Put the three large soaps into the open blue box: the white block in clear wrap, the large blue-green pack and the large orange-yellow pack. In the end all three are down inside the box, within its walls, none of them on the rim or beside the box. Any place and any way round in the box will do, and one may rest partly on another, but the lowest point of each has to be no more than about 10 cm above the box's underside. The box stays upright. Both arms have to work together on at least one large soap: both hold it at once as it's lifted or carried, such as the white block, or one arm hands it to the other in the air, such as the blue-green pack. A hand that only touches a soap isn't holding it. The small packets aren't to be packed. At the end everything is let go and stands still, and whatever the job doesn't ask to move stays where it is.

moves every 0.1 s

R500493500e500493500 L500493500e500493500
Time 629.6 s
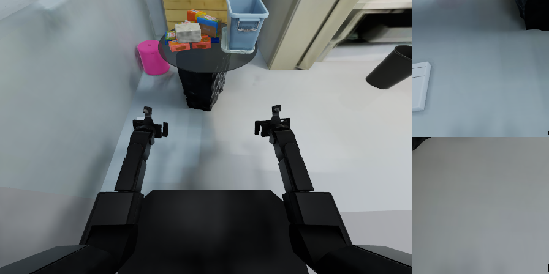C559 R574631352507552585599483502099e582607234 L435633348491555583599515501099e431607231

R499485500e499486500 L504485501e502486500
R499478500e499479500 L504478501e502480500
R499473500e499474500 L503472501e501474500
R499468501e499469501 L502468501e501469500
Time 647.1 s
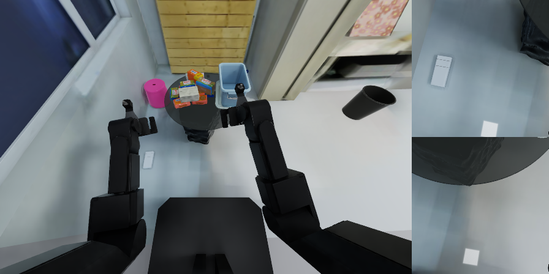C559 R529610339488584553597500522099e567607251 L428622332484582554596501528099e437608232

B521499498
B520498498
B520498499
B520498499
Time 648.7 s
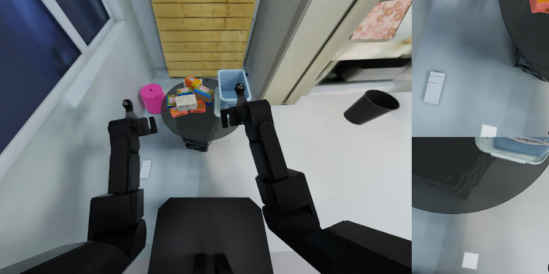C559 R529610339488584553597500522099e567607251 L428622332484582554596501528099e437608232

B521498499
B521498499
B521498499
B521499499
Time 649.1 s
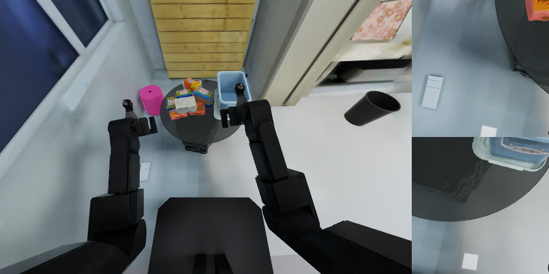C559 R529610339488584553597500522099e567607251 L428622332484582554596501528099e437608232

B520499499
B520499498
B520499498
B521498499
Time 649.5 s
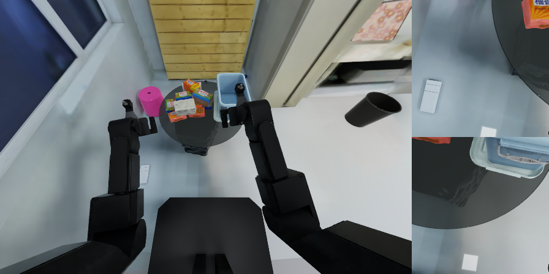C559 R529610339488584553597500522099e567607251 L428622332484582554596501528099e437608232

B521498499
B521498499
B521499499
B521499498
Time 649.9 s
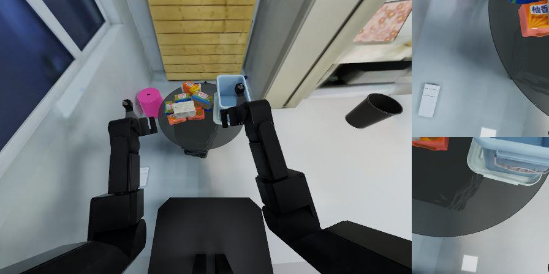C559 R529610339488584553597500522099e567607251 L428622332484582554596501528099e437608232

B521499498
B521499499
B520498499
B520498499
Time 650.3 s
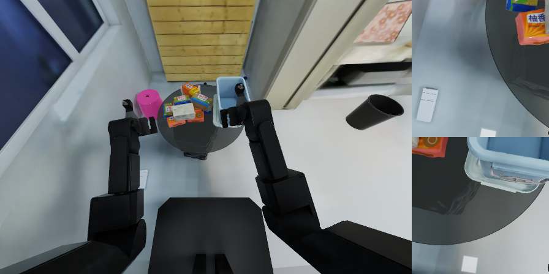C559 R529610339488584553597500522099e567607251 L428622332484582554596501528099e437608232

B520498499
B520499498
B521499498
B521499499
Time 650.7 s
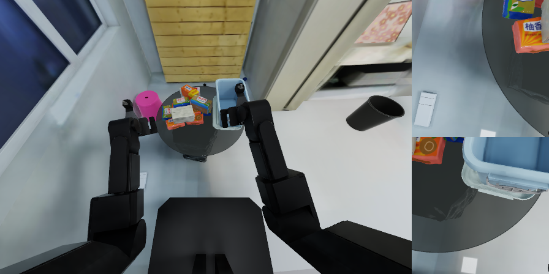C559 R529610339488584553597500522099e567607251 L428622332484582554596501528099e437608232

B521499499
B521498499
B521498499
B521498498
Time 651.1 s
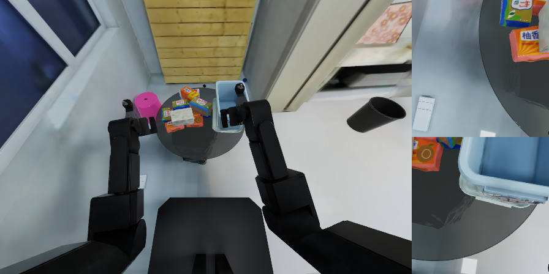C559 R529610339488584553597500522099e567607251 L428622332484582554596501528099e437608232

B521498498
B521499499
B520499499
B520499499
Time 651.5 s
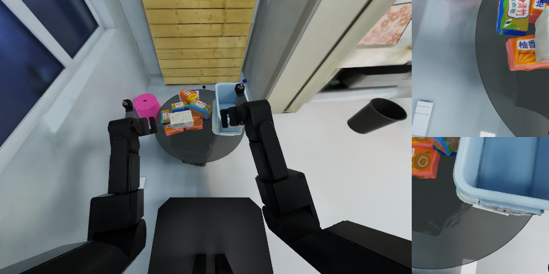C559 R529610339488584553597500522099e567607251 L428622332484582554596501528099e437608232

B520499499
B520499499
B521498499
B521498498
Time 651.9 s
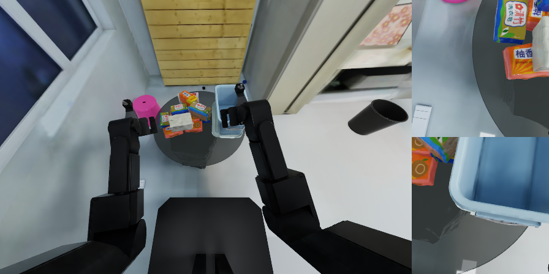C559 R529610339488584553597500522099e567607251 L428622332484582554596501528099e437608232

B521498498
B521498498
B521499499
B521499499
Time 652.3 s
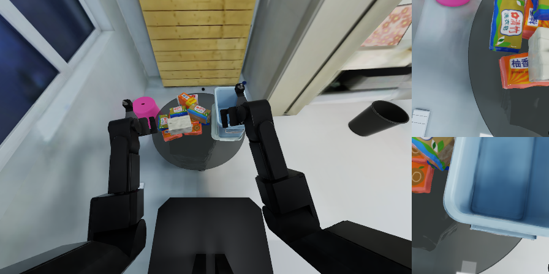C559 R529610339488584553597500522099e567607251 L428622332484582554596501528099e437608232

B521499499
B521499499
B521499498
B520498498
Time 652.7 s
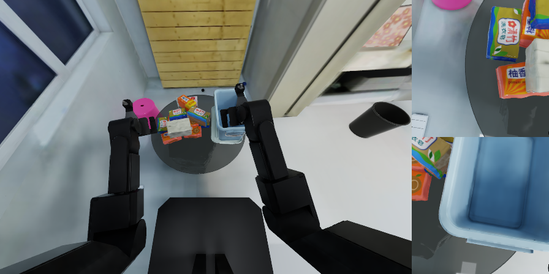C559 R529610339488584553597500522099e567607251 L428622332484582554596501528099e437608232

B520498499
B520498499
B520499499
B521499499
